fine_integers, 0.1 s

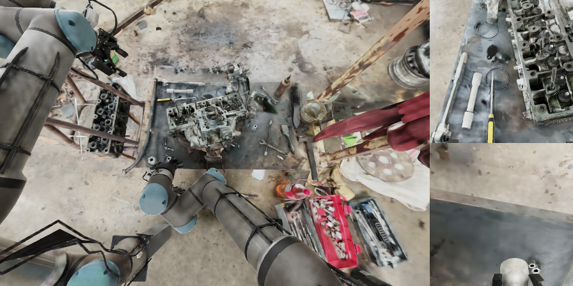R 403 163 69, 55 12 -83, -22 97 0, 25. L 710 297 306, 7 -48 -88, -99 -13 0, 87. Camera 256 -36 792, 31 -1 -95, 2 -100 2
40347,16303,6887,-2853,25331,871,2475,71031,29693,30593,20787,-18198,5362,8736

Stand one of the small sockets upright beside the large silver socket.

40273,17892,4413,-2165,25208,660,4,71037,29689,30588,20789,-18207,5386,8756
